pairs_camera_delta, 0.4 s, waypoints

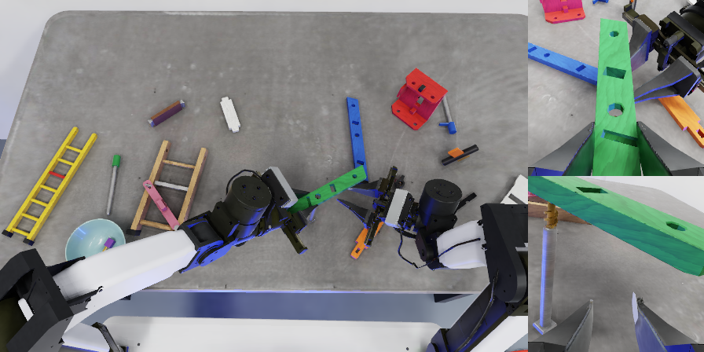R 165 38 824, -88 -30 36, 38 -90 20, 26. L 82 48 748, 76 -18 63, 49 80 -35, 26. Camera 839, 0 -41 -91

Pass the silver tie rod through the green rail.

R: position x=+0 y=+0 z=+0 grip=+1 | L: position x=+0 y=+3 z=+8 rotation rx=+0.1 ry=+0.2 rz=-0.3 grip=-26
